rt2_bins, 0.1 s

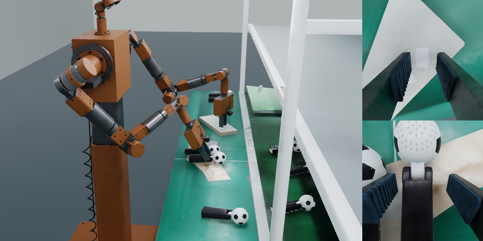R 451 33 48, 50 -3 -87, -6 -100 0, 60. L 519 446 51, -1 0 -100, -43 -90 1, 30. Camera 522 -1775 875, -10 93 -34, 99 11 0

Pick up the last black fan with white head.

0 130 109 136 127 126 126 80 128 127 142 128 128 128 169
